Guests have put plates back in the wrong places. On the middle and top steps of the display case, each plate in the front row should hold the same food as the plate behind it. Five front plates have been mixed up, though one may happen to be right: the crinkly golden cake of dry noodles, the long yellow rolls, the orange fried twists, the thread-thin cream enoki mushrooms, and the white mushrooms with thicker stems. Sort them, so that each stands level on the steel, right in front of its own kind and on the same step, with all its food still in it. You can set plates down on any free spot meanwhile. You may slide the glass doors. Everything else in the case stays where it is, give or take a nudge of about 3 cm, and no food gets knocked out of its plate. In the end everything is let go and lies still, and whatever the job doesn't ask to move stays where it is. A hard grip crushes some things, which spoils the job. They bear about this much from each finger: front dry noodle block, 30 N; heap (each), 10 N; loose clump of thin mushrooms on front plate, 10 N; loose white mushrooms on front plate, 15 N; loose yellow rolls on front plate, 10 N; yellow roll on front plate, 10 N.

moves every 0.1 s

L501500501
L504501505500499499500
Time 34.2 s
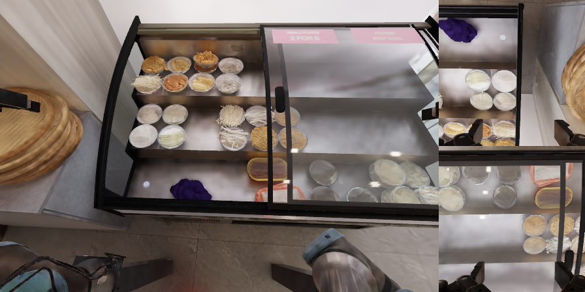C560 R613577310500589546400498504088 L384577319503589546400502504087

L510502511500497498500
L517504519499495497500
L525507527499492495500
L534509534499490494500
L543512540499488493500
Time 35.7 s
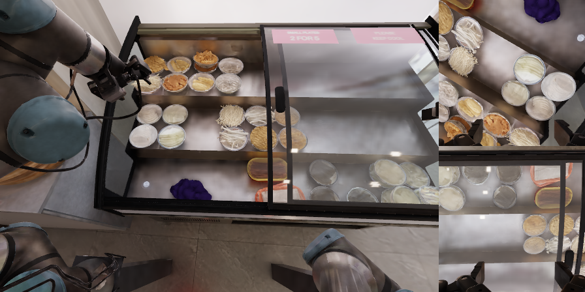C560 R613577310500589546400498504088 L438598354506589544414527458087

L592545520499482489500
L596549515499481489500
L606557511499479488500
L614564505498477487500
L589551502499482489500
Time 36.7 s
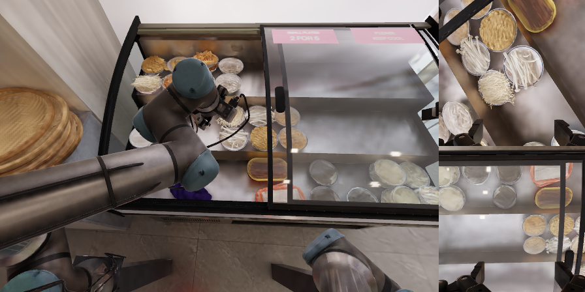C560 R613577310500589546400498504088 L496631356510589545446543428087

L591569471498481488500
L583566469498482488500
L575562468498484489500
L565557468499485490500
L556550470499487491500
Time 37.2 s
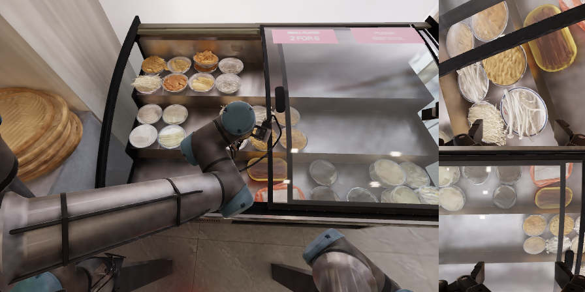C560 R613577310500589546400498504088 L520650347512588546465547419087

L546543473499489493500
L536534478500492494500
L526525484500494496500
L516516490500497497500
L509510494
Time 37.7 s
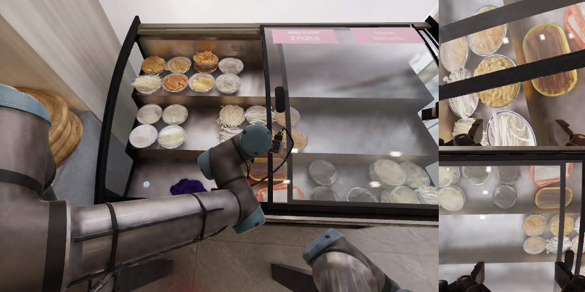C560 R613577310500589546400498504088 L530660341513587547475549416087

L505505497
L503503498
L501502499
L501502499
hold
hold
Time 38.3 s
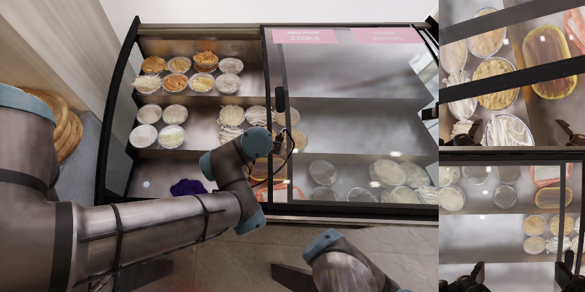C560 R613577310500589546400498504088 L531660341514587547476549416087

hold
L503500500500500500460
L506500500500500500460
L510499500500499500460
L514499500
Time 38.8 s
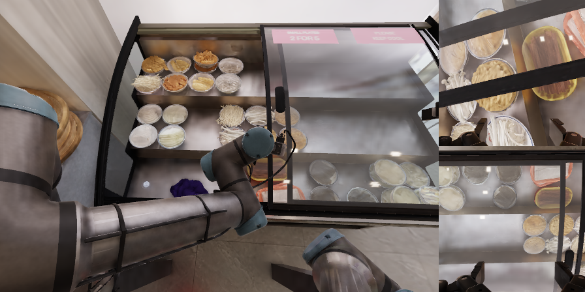C560 R613577310500589546400498504088 L532661341514587547476549416071

L517499500500500500460
L518499500500500501460
L519499500500500501466
L519499500500500500467
L517499500500500500471
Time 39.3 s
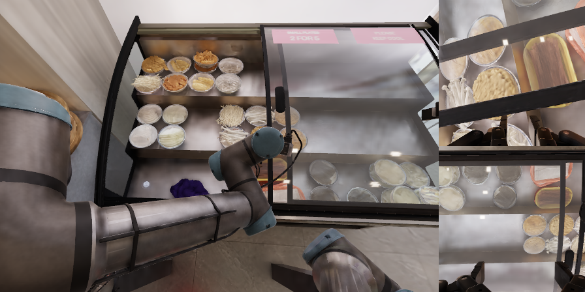C560 R613577310500589546400498504088 L537661340513588546476548416024

L515499500500500500484
L513498500500500500495
L511498500
L510498500
L511498500
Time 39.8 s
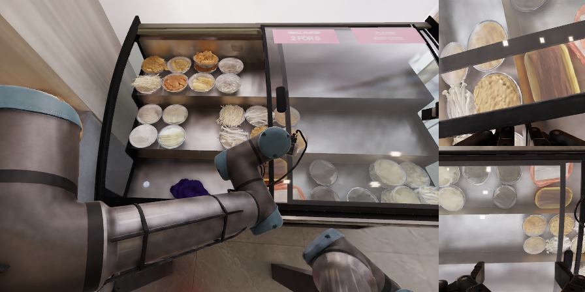C560 R613577310500589546400498504088 L541661340513588546476548416014

L514498500
L518498500
L521498500
L524498500
L525498500
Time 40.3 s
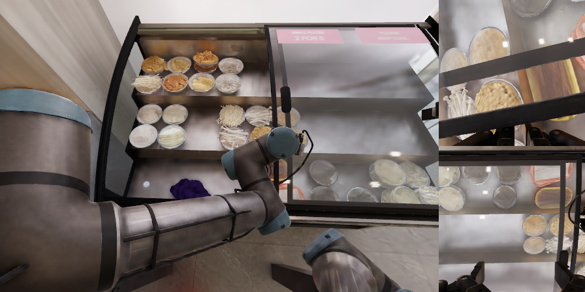C560 R613577310500589546400498504088 L546661340513588546476548416014

L521498500
L520498500
L519498500
L519499500
L519499500
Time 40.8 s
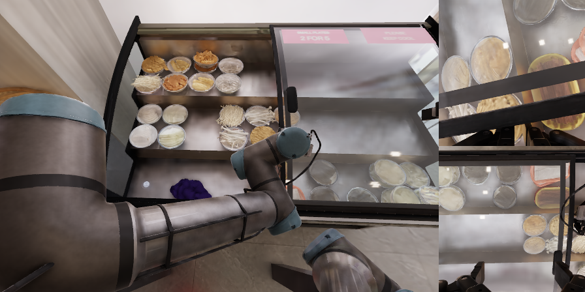C560 R613577310500589546400498504088 L552661340513588546476548416014

L518499500
L516499500
L515498499
L513498499
L511498500
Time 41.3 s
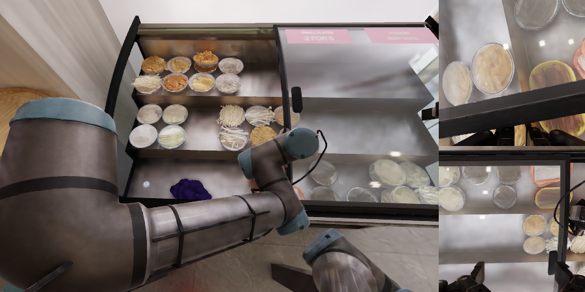C560 R613577310500589546400498504088 L557661340513588546476548416014

L500490500
L490481501
L488482501
L489483501
L492489502
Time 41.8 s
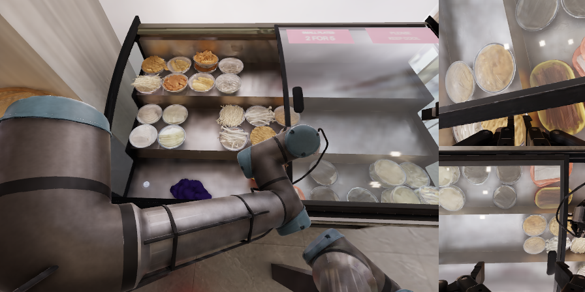C560 R613577310500589546400498504088 L556658340513588546476548416014

L495493502
L497496502
L499498501
hold
hold
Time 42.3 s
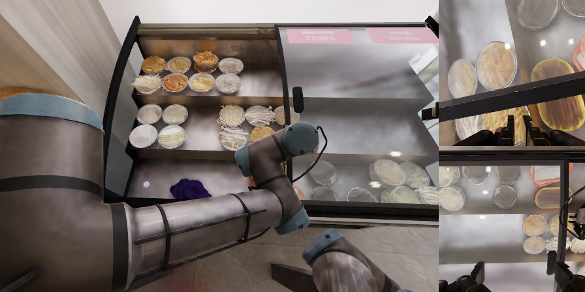C560 R613577310500589546400498504088 L554656340513588546476548416014

L502501500
L502502500
L502502500
L501502500
L501502499
L500501499
hold
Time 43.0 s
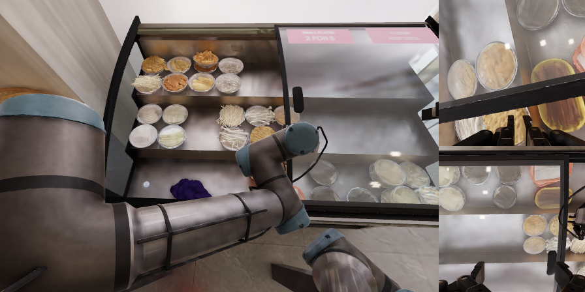C560 R613577310500589546400498504088 L555656340513588546476548416014

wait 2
L497507502500501500500
L489524509500504500500
L478545516500509500500
L464566524500514500500
L454577526500517500500
L450576525500517500500
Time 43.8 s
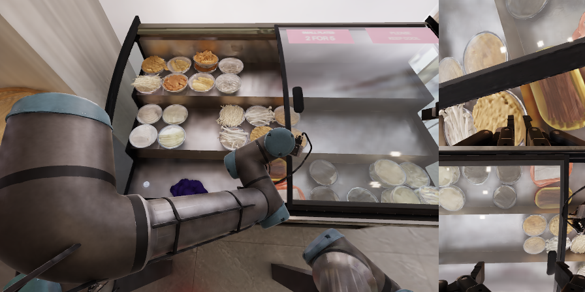C560 R613577310500589546400498504088 L548670345518588545467548419014

L456562519500515500500
L468542513500510500500
L480525508500506500500
L489513504500503500500
L494506503
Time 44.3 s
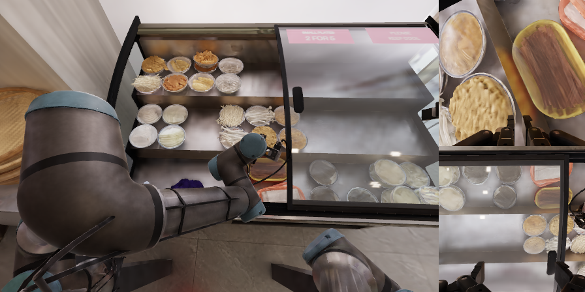C560 R613577310500589546400498504088 L539683348523588543459548423014

L496503502
L498501502
L498501501
hold
hold
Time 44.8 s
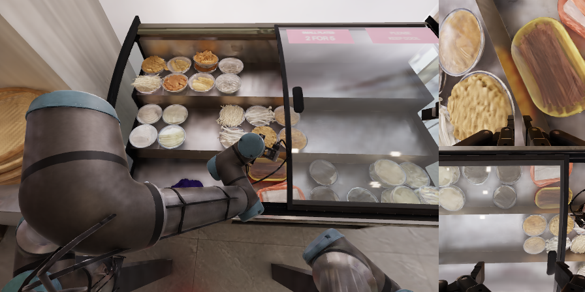C560 R613577310500589546400498504088 L538683349523588543459548423014

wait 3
L503501504
L505503508
L506508510
L506513511
L506517511
L506519511
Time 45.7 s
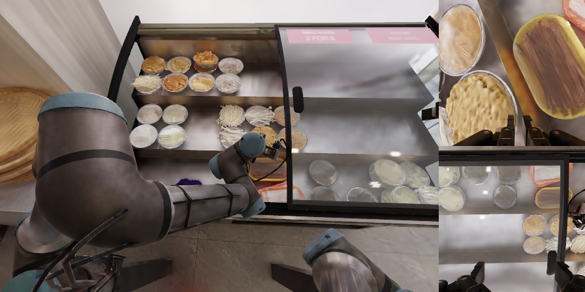C560 R613577310500589546400498504088 L540686351523588543459548423014

L507520511
L506517510
L505515508
L504510506501500500486
L503506504501500500486
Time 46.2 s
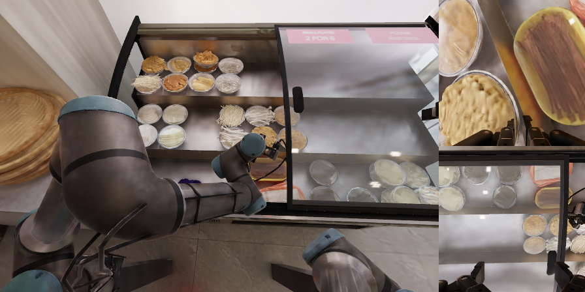C560 R613577310500589546400498504088 L541691354523588543459548423014

L502503503500500500486
L501501502
L501500502500500500493
L500501501500500500494
L500498500500500500494
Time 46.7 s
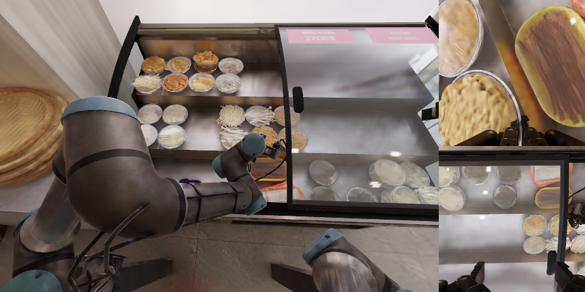C560 R613577310500589546400498504088 L541692354523587543459548423006

L500496499
L500487497
L500479495
L495466494
L491456493
L475451496
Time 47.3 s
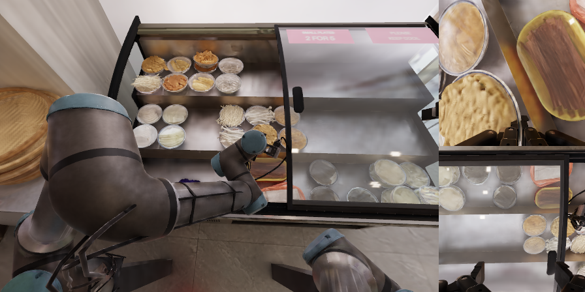C560 R613577310500589546400498504088 L541687354522588543459548423006

L461447499
L446446502
L435445505
L428445506
L444458505
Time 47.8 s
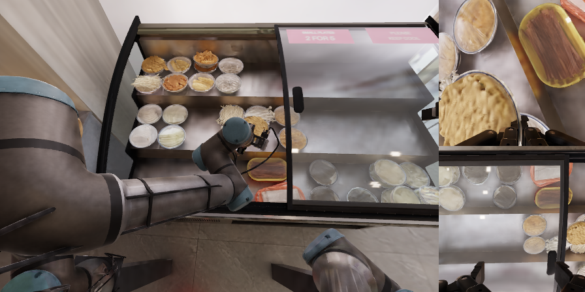C560 R613577310500589546400498504088 L527672354522588543459548423006

L442458505
L459470503
L471478502
L483486501
L491492500
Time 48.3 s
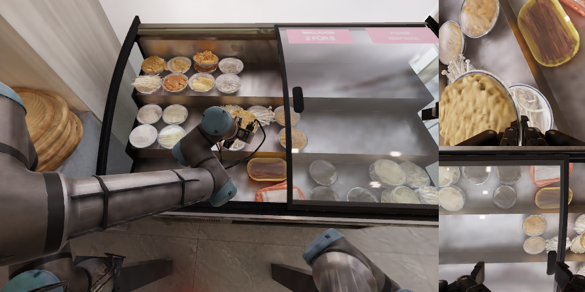C560 R613577310500589546400498504088 L512662355522588543459548423006

L496495500
hold
L502500500
L504502500
L504502500
L504502500
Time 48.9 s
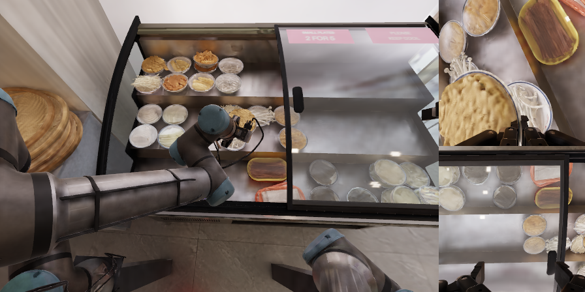C560 R613577310500589546400498504088 L511661355523587543459549423006

L503503500
L502503499
hold
hold
hold
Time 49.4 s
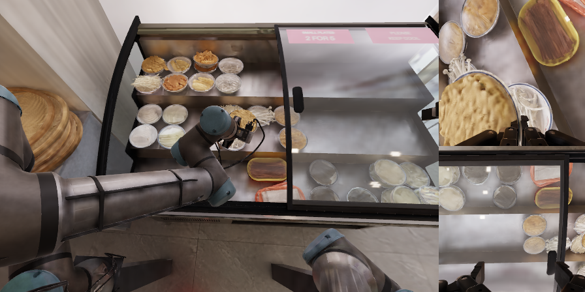C560 R613577310500589546400498504088 L512662355523588543459548423006

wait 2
L485505504
L450518511
L406533516498500500494
L367544516
L386536511
L382534504
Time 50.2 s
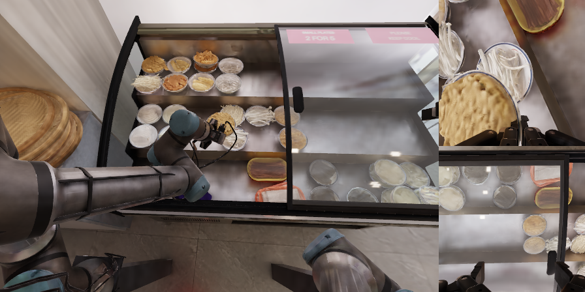C560 R613577310500589546400498504088 L486671359522588542459547422006

L403526498
L430518497
L455510497
L475505498
L488501499
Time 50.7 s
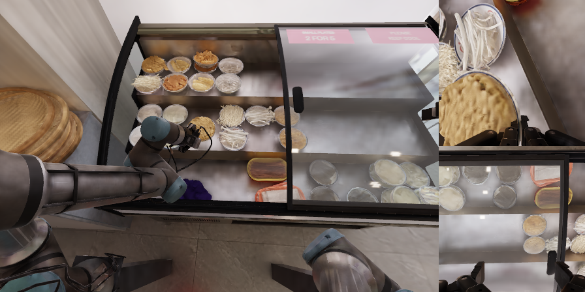C560 R613577310500589546400498504088 L466677358522588541459547422006

L494500500
L497499500
hold
hold
hold
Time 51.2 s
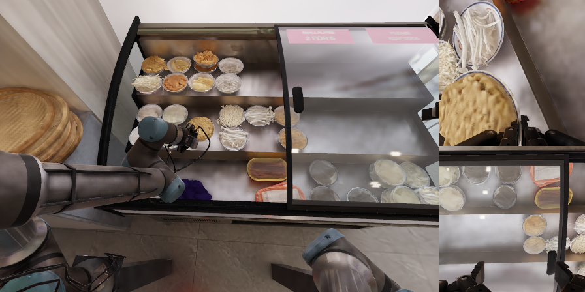C560 R613577310500589546400498504088 L465677358523588541459547422006

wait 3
L501506502
L501512503
L501518504
L501522505
L500524506
L500525506
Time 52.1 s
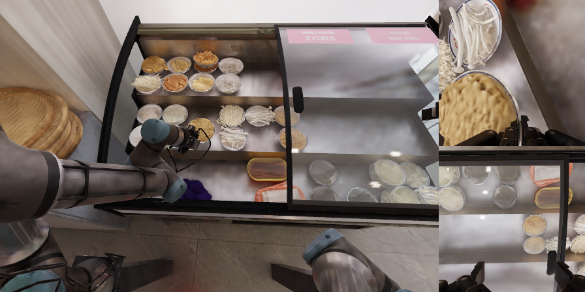C560 R613577310500589546400498504088 L465681359523588541459547422006

L500523505
L500523505
L500523505
L500522505
L500521505
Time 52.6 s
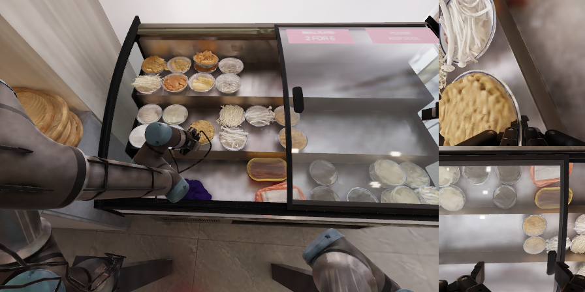C560 R613577310500589546400498504088 L466688361523588541459547422006

L500517504
L500514503
L499510502500500500514
L499507501500500500508
L499505500500500500508
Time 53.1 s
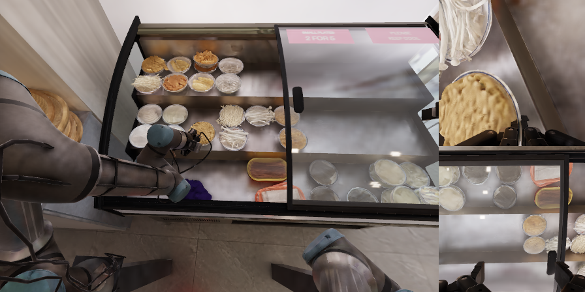C560 R613577310500589546400498504088 L466691362523588541459547422007

L499503499499500500508
L499503499499500500505
L499503498
L497495495
L495488492
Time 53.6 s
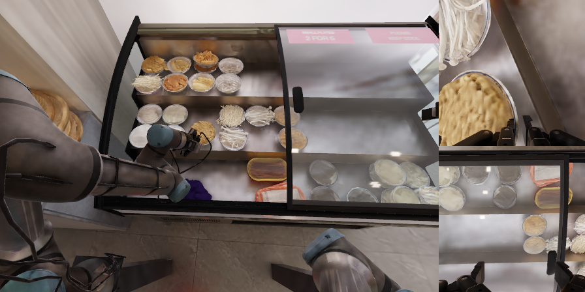C560 R613577310500589546400498504088 L465691362523588541459547422014

L492474487
L490462483
L497459484
L504460486
L506470491
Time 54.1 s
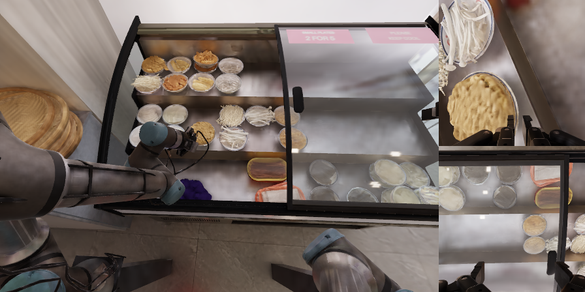C560 R613577310500589546400498504088 L464682357523589541459546421014

L506480494
L504488497
L502493498
L502495499
L501497499
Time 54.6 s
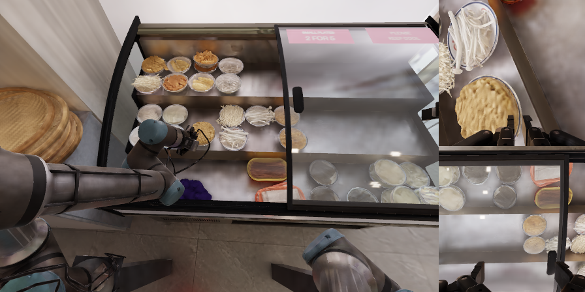C560 R613577310500589546400498504088 L465679356523589541459547421014

L501498499
hold
hold
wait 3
L524503500501499500500
L578508495501497501500
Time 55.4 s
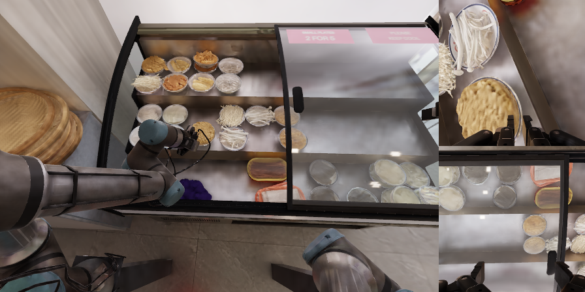C560 R613577310500589546400498504088 L467678356523588541459547422014

L632513483502495501500
L620513483502496501500
L617513477502496500500
L580509481502497500500
L551507486
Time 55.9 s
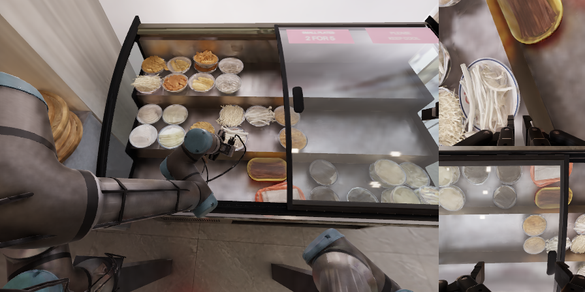C560 R613577310500589546400498504088 L499681352521587544462548421014

L528504492
L514503496
L506502498
L503502499
L501502499
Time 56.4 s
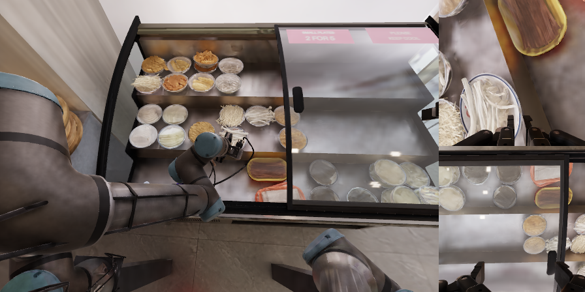C560 R613577310500589546400498504088 L505682350520587545463549421014

hold
hold
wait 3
L496503501
L493507502
L495512505
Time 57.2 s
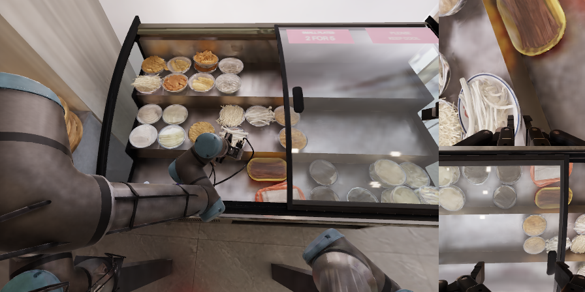C560 R613577310500589546400498504088 L504683350520587544463549421014

L497516507
L500518509
L503520510
L505520511
L505518510
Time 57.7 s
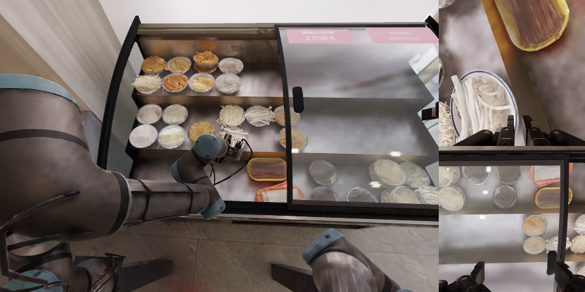C560 R613577310500589546400498504088 L504688353520587544463549421014

L504515508
L503510506500500500486
L502506504500500500486
L501503503500500500486
L501501503
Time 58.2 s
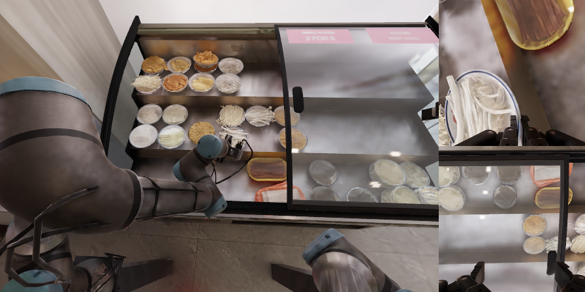C560 R613577310500589546400498504088 L505691354520587544463549421007

L501500502500500500493
L501500502500500500493
L500498500500500500493
L500495499
L500487497
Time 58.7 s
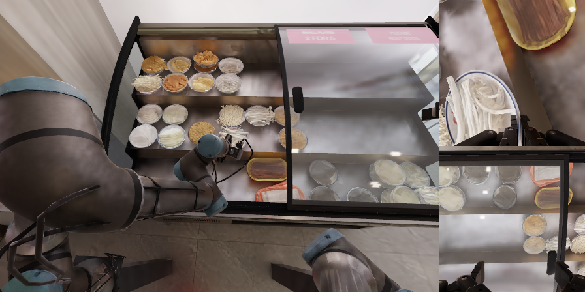C560 R613577310500589546400498504088 L505691355520587544463549421007

L500478495
L503466493
L507458492
L523452493500501499493
L538448494
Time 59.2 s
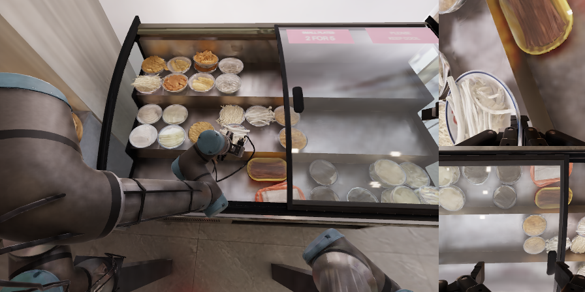C560 R613577310500589546400498504088 L506684353520588544463548421007

L554446495500503499493
L565444495500503499493
L553456496
L538469497
L522480498
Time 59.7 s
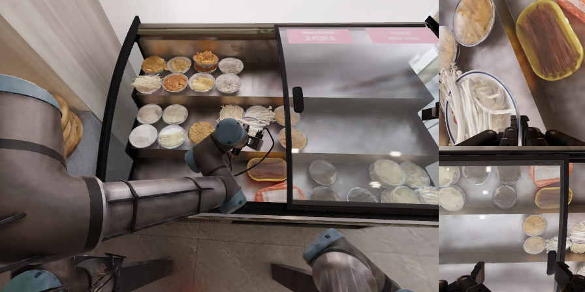C560 R613577310500589546400498504088 L522670352521588543461548422007

L512488499
L506492499
L504494499
L502496499
L501497499
